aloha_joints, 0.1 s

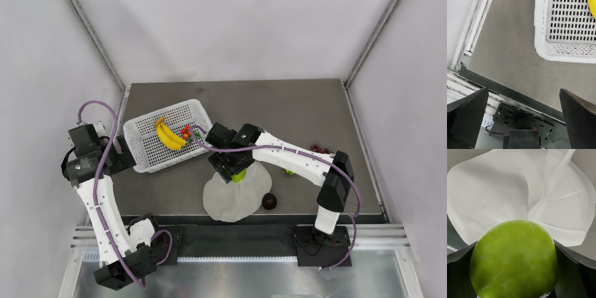R joints 60 103 96 -68 5 19, 188 5 167, 19 19 -96, 64 -77 -2, 70. L joints 25 53 71 -71 0 0, 179 389 248, 53 25 -81, 43 -90 0, 87. Camera -163 18 963, 49 3 -87, 0 -100 -3
[0.431, 0.928, 1.235, -1.234, -0.002, -0.002, 1.00, 1.045, 1.793, 1.676, -1.186, 0.091, 0.332, 0.81]

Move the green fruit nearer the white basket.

[0.431, 0.928, 1.235, -1.234, -0.002, -0.002, 1.00, 1.116, 1.921, 1.847, -1.215, 0.106, 0.301, 0.35]
